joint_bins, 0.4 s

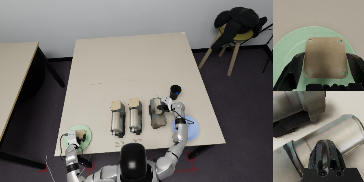R joints -77 -54 45 53 34 17 75, 397 -175 145, 37 66 -65, 87 -49 0, 4. L joints 15 68 32 1 -55 40 -22, 273 374 68, 79 -1 -62, -1 -100 1, 70. Camera -86 -8 1174, 52 -2 -85, -7 -100 -2

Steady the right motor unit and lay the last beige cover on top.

129 128 128 128 128 127 128 15 127 143 131 110 125 124 102 90
